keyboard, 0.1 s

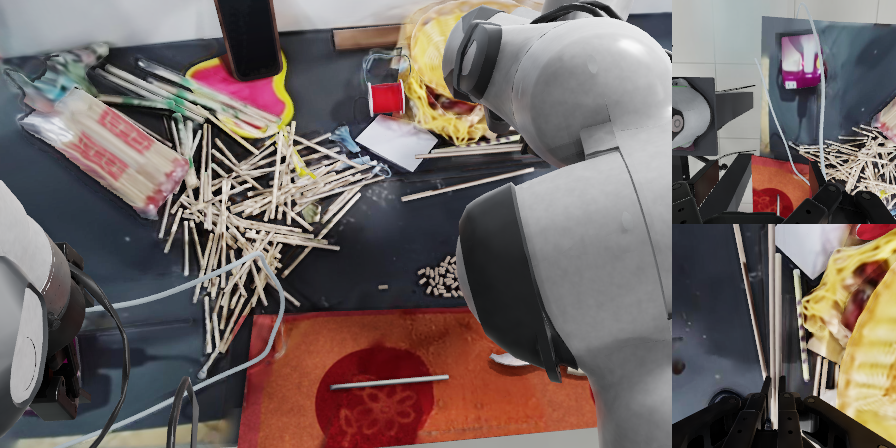R 268 974 562, 0 100 0, -9 0 100, 10. L -244 754 205, 0 100 0, -9 0 100, 88. Camera 1027, 0 91 41, 100 0 0

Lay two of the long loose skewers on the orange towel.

R> f1 x10
